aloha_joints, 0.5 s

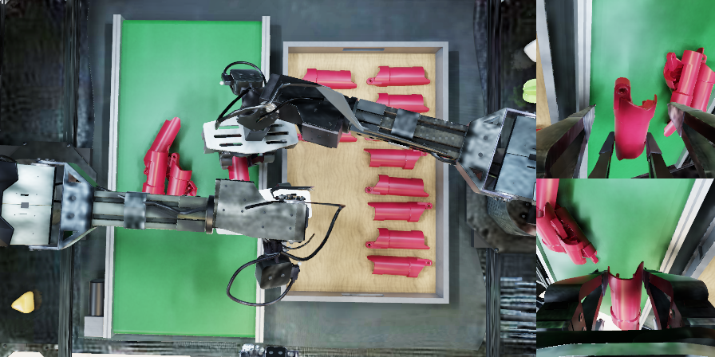R joints -17 29 -17 26 67 57, 61 74 124, -33 31 -89, 9 -93 -36, 37. L joints -2 28 -20 1 103 77, -7 55 146, 5 35 -94, -17 93 34, 63. Camera 10 -1 885, 3 3 -100, 2 -100 -3
[-0.031, 0.485, -0.358, 0.021, 1.796, 1.347, 0.98, -0.295, 0.502, -0.303, 0.462, 1.164, 0.993, 0.57]

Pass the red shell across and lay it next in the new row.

[-0.061, 0.454, -0.440, 0.018, 1.880, 1.116, 0.99, -0.325, 0.504, -0.287, 0.471, 1.143, 0.942, 0.01]
